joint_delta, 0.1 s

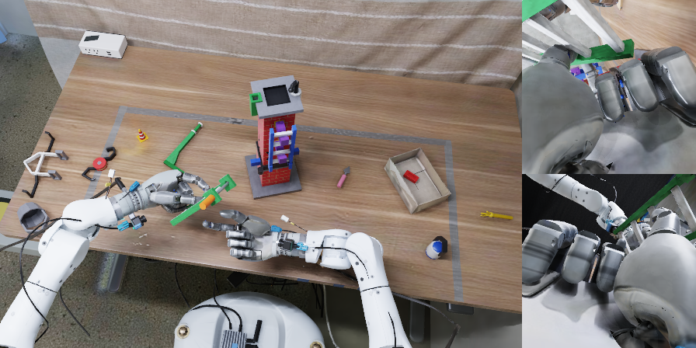R joints -48 -21 -16 -92 81 -73 20, 388 82 209, -14 72 68, 18 -66 73, 49, tips -54 -133 235, -51 -193 236, -20 -143 134, 1 -143 131, 21 -149 124. L joints 67 42 0 -110 -33 15 -40, 444 112 209, -32 -94 -9, 81 -22 -55, 6, tips -59 157 215, -60 171 215, -32 149 122, -11 151 120, 9 156 112. Camera 32 -62 1116, 47 6 -88, 12 -99 0

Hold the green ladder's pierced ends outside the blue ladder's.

R500500500500500500500503t500500500i500500500m500500500 L484494512511495496486494t500500500i500500500
